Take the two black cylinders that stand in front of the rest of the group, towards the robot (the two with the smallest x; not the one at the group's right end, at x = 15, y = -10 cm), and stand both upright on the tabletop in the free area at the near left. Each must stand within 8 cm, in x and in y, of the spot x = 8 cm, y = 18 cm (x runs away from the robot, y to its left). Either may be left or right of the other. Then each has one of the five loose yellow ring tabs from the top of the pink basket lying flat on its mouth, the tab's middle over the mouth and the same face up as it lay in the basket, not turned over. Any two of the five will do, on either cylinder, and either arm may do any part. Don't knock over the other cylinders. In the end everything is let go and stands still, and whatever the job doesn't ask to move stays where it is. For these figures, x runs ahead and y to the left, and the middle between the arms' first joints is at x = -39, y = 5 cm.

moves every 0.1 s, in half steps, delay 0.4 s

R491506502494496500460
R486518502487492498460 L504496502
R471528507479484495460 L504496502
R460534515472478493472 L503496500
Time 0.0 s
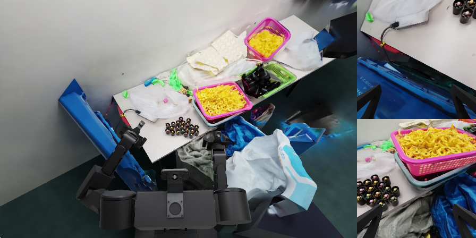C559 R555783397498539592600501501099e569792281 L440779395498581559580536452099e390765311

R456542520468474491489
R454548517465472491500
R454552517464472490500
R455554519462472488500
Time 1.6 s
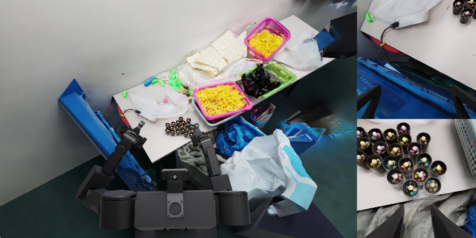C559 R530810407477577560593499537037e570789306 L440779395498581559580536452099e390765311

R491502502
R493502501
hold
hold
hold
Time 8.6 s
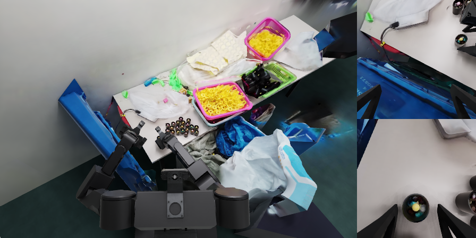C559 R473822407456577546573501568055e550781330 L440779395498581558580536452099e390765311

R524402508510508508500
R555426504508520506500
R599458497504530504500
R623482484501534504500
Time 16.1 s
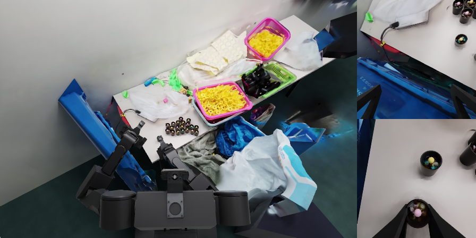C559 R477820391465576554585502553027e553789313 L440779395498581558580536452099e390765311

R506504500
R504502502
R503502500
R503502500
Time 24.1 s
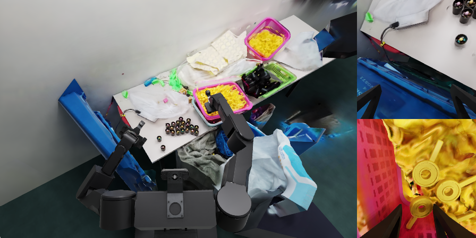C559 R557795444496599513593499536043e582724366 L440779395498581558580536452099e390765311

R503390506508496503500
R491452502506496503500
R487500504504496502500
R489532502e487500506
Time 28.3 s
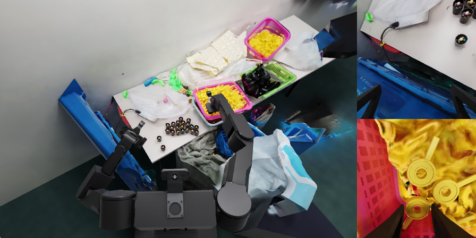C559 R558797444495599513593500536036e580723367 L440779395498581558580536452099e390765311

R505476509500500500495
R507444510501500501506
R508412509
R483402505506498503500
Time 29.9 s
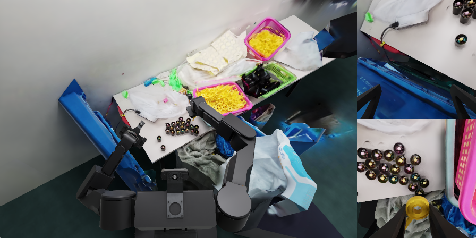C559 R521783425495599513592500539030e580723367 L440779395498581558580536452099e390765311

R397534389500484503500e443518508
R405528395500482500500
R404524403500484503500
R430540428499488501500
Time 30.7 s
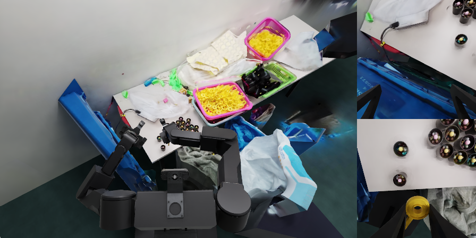C559 R486797389493599512586500551030e561734368 L440779395498581558580536452099e390765311

R504524513
R497510508
R496506501
R497502500
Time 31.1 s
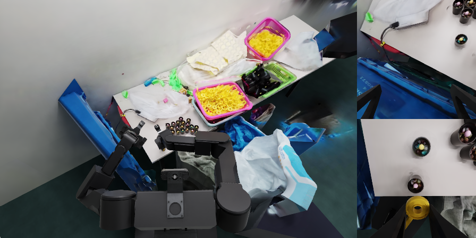C559 R482806389493599511586500552030e556738367 L440779395498581558580536452099e390765311

hold
hold
R491508502
R484518503
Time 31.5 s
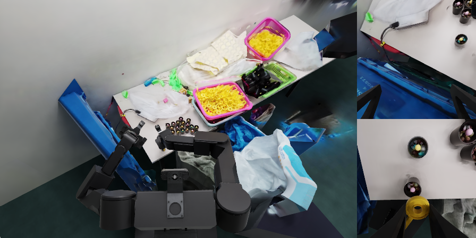C559 R482808390493599512586500551030e554739367 L440779395498581558580536452099e390765311

R486528505
R494532508
R502528511
R504522510
R500514506
R499510501
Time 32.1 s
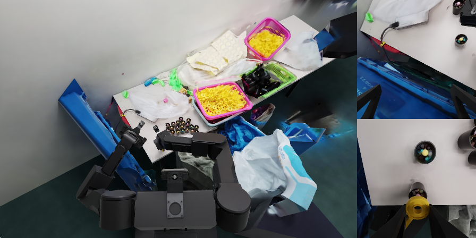C559 R479812390492599512585500552030e552741366 L440779395498581558580536452099e390765311

R499506501
hold
hold
hold
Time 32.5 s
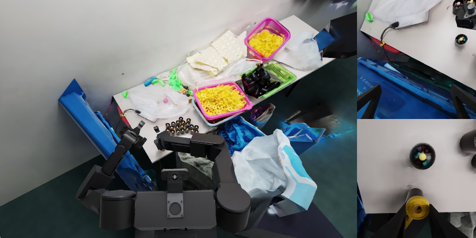C559 R479815392493599512586500551030e551742365 L440779395498581558580536452099e390765311

hold
R499500499500500500533
R499500499500500500533
R500498500500500500522
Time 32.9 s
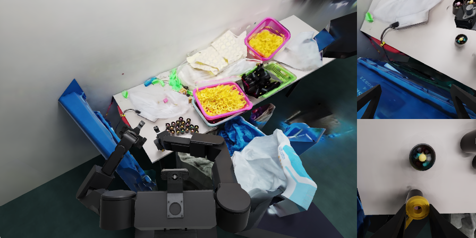C559 R480815392493599512586500551030e550743365 L440779395498581558580536452099e390765311

R501498499500500500504
R503480500
R503460500
R515430511
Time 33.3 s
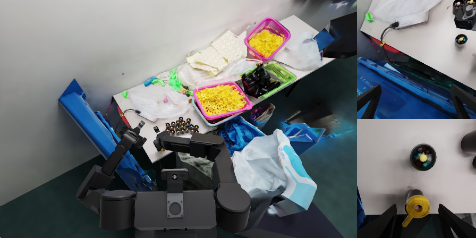C559 R479815392493599512586500551062e550743365 L440779395498581558580536452099e390765311

R528406526
R572414550507504505500
R608434566507510505500
R631446570506512503500
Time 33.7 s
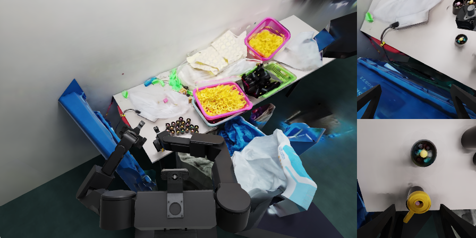C559 R479809390494599510585500553062e554739366 L440779395498581558580536452099e390765311

R629442572507512502500
R624436571507510505500
R622436570507510505500
R628438573507512502500
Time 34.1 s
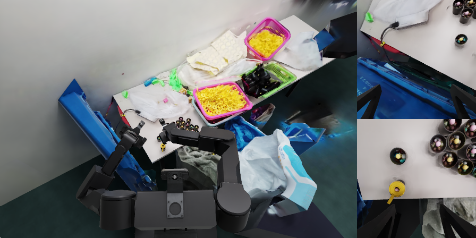C559 R498799402493599514588499548062e568731367 L440779395498581558580536452099e390765311

R628438573507512502500
R635438578507514502500
R645440580507518502500
R650444577507520502500
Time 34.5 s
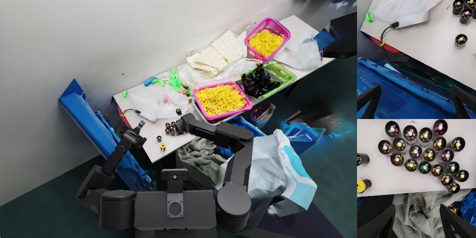C559 R517791411492598516589500546062e583725365 L440779395498581558580536452099e390765311

R649446573507518502500
R651450569507518502500
R657452566507520502500
R661454562507520502500
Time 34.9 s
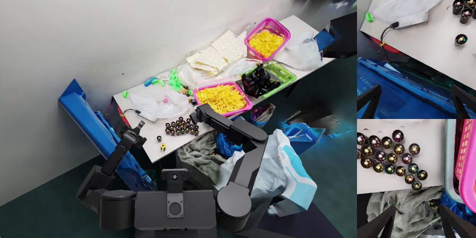C559 R542782425491598519591500542062e596717360 L440779395498581558580536452099e390765311

R663454558507520502500
R650458553507518502500
R639462547507518502500e515486489
R599486535507516502500e503500497
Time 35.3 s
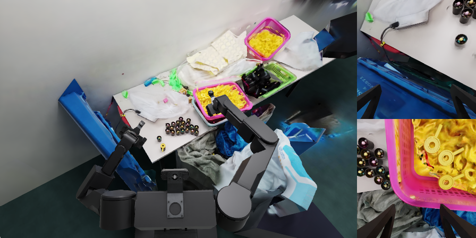C559 R563777434491597521593500538062e602713357 L440779395498581558580536452099e390765311

R567510526504514502500
R529530514501506501500
R504544510
R490540504
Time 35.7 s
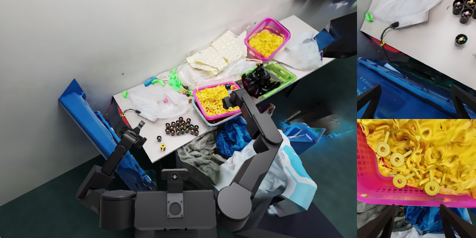C559 R585773443492596526595500531062e604710356 L440779395498581558580536452099e390765311

R494526503
R506508503
R508502500
R506500500
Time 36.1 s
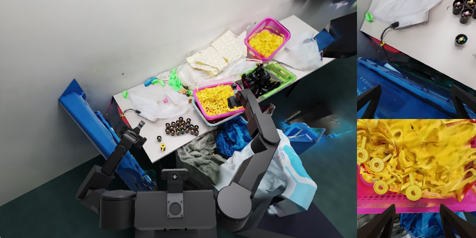C559 R587780445491596526596501529062e602712357 L440779395498581558580536452099e390765311

R504500499
hold
R504500499
hold
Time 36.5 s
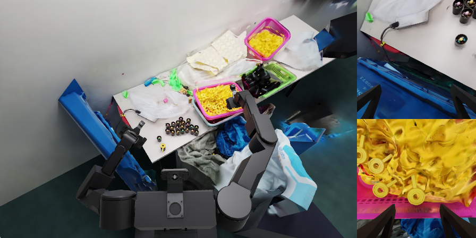C559 R588781446492596527596500528061e601714358 L440779395498581558580536452099e390765311

hold
R499508501499500499495
R494516503500500500495
R493526504500502500492
R491532502499500499492
R494534503499500499492
R497532506
R500526503
R500520503
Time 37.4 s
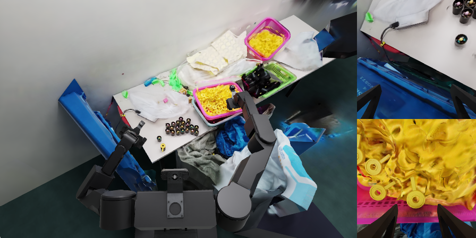C559 R587784446492596527596500528050e599715359 L440779395498581558580536452099e390765311

R501510501
R500504503
hold
R496500501
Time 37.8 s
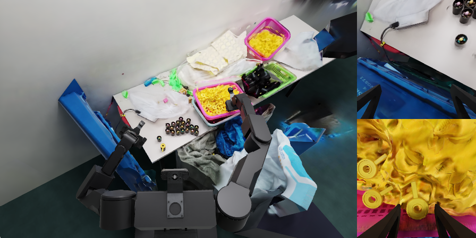C559 R587790447492596527596500528047e596717360 L440779395498581558580536452099e390765311

R496500501
R496500501
R496500501
hold
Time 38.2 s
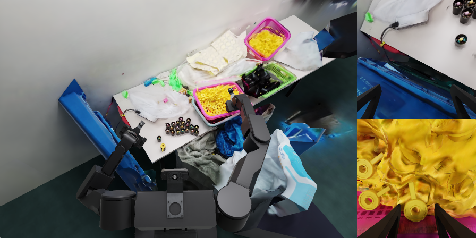C559 R588790447493596526596500527047e595717361 L440779395498581558580536452099e390765311

hold
hold
hold
R500500500500500500495
R500500500500500500495
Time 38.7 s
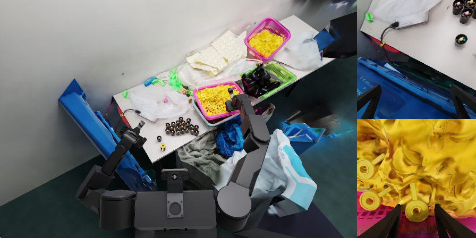C559 R587790447493596526596500528047e595717361 L440779395498581558580536452099e390765311

R500500500500500500492
R500500500500500500492
R500498500500500500492
R500498500500500500492
R504488504500500500492
R507476507500500500492
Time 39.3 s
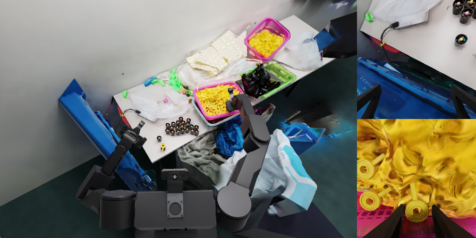C559 R587790447493596526596500528034e595717361 L440779395498581558580536452099e390765311

R503452506501502501495
R494428503501502501495
R454430493506494503506
R436446480507492502500
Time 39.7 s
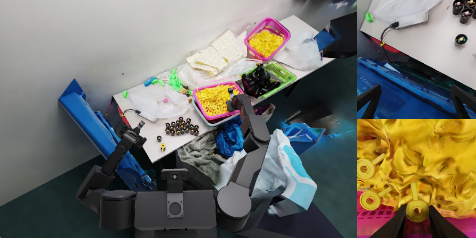C559 R587790446493597525596500527031e596716360 L440779395498581558580536452099e390765311

R400474458504488504500
R372486448503486506500
R360500438500482503500e508536488
R364502436500482503500e497538494
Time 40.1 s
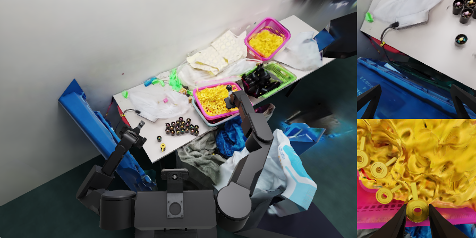C559 R579781445495596526596498527031e599715359 L440779395498581558580536452099e390765311

R359504439501486507500
R350504439501484507500
R345508435501480504500
R355516432500482503500
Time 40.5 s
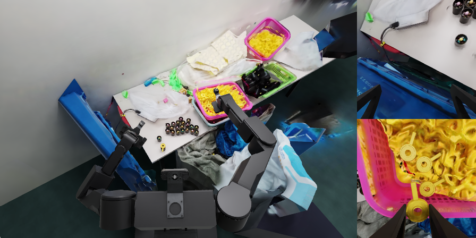C559 R557782434494596526595497531031e599719358 L440779395498581558580536452099e390765311

R363526429499484501500
R365528428499484501500
R366528427498484504500
R366526427498484504500
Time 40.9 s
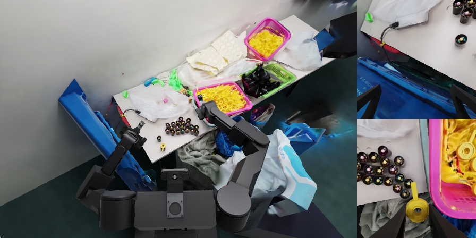C559 R534784426491596527593499537031e593725360 L440779395498581558580536452099e390765311

R371528428499486501500
R369526430499486501500
R376524431499486501500
R386526436499488501500
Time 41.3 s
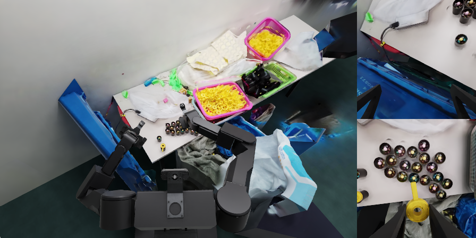C559 R510790413489596525590499543031e580731364 L440779395498581558580536452099e390765311

R420536465499492501500
R445550490
R485558519
R497558527499506496500
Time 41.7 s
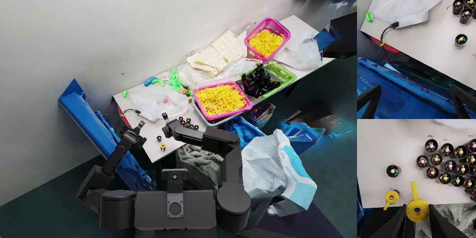C559 R485795401486596524586500551031e564737366 L440779395498581558580536452099e390765311

R502542523
R501530513
R504516507
R506508503
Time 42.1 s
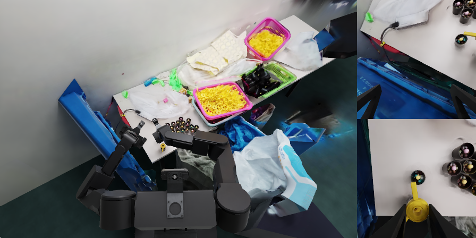C559 R476805401485596524585500552031e553742365 L440779395498581558580536452099e390765311

R503504500
hold
hold
hold
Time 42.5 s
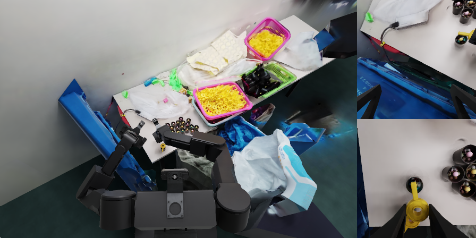C559 R476807403486596524586499552031e552743365 L440779395498581558580536452099e390765311

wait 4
R490506507
R478512514
R478522514
R485528513
R498530510
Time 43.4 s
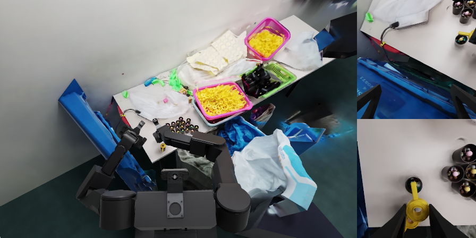C559 R476808404486596525586499552031e550744365 L440779395498581558580536452099e390765311

R504524510
R498514504
R494506503
R494502500
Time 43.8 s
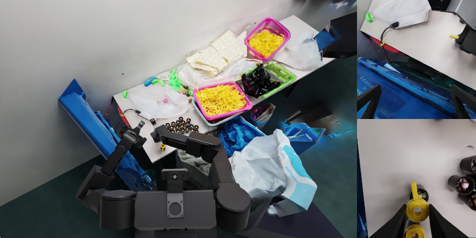C559 R473813406486596525585499552031e546744364 L440779395498581558580536452099e390765311

R496500498
R496498498
R496498498
R497498500
